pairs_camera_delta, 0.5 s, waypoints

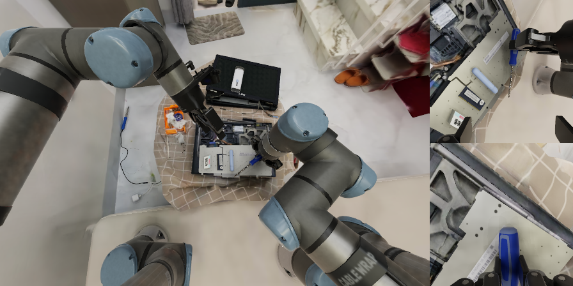R 174 53 573, 2 31 95, 58 77 -26, 21. L 1 -26 467, 50 68 54, 51 27 -81, 88. Camera 628, -3 -32 -95

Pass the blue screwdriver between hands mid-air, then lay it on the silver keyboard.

R: position x=+2 y=+4 z=+6 rotation rx=-0.5 ry=+0.7 rz=+0.0 grip=-20 | L: position x=+1 y=+1 z=+0 rotation rx=+0.0 ry=+0.2 rz=+0.0 grip=-1
